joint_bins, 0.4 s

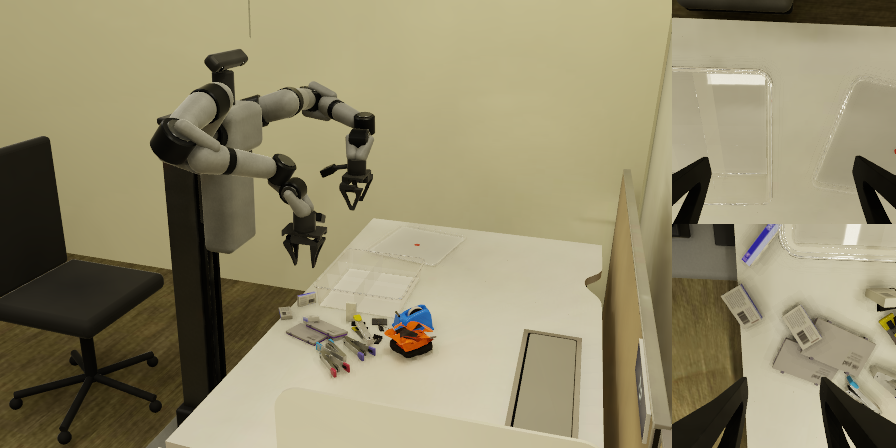R joints -54 75 -76 -141 -7 54 -58, 297 -176 165, -2 2 -100, 100 6 -2, 46. L joints -17 85 -15 -142 -21 -47 -82, 304 201 211, 0 1 -100, -6 100 1, 89. Camera 943 -1638 850, -34 88 -34, 93 36 0

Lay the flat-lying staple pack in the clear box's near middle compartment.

111 131 104 138 133 97 140 137 115 140 110 138 121 132 147 253
